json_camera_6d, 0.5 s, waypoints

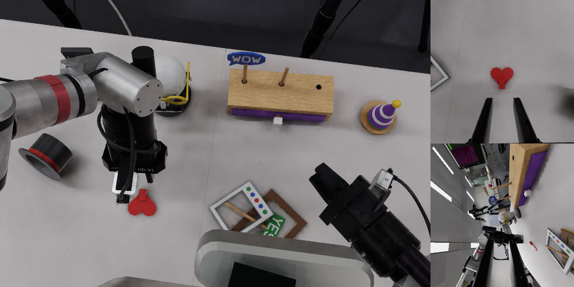R 185 59 776, -61 -70 37, -13 54 83, 22. L -154 63 882, -1 68 74, -100 -5 2, 32. Camera 934, 0 -24 -97
{"right": {"position": [0.185, 0.059, 0.776], "rotation": [0.781, -0.458, 0.424, -0.130, 0.545, 0.828], "gripper": 0.022}, "left": {"position": [-0.154, 0.063, 0.882], "rotation": [-0.051, 0.736, -0.676, -0.999, -0.047, 0.024], "gripper": 0.032}}

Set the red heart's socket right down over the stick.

{"right": {"position": [0.185, 0.059, 0.776], "rotation": [0.781, -0.458, 0.425, -0.131, 0.544, 0.829], "gripper": 0.023}, "left": {"position": [-0.152, 0.095, 0.917], "rotation": [-0.045, 0.739, -0.672, -0.999, -0.052, 0.010], "gripper": 0.033}}
